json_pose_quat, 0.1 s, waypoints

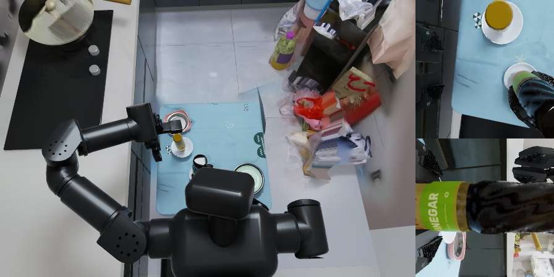R 315 78 88, 71 71 0, 70 -71 -7, 56. L 352 240 233, -19 -3 -98, -97 -17 20, 14. Camera -28 36 1380, 36 -1 -93, -4 -100 0
{"right": {"position": [0.315, 0.078, 0.088], "rotation": [0.293, -0.663, -0.246, -0.643], "gripper": 0.056}, "left": {"position": [0.352, 0.240, 0.233], "rotation": [0.075, 0.761, -0.641, -0.063], "gripper": 0.014}}

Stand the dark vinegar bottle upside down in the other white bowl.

{"right": {"position": [0.317, 0.078, 0.087], "rotation": [0.293, -0.661, -0.245, -0.646], "gripper": 0.015}, "left": {"position": [0.353, 0.240, 0.233], "rotation": [0.074, 0.762, -0.641, -0.063], "gripper": 0.016}}
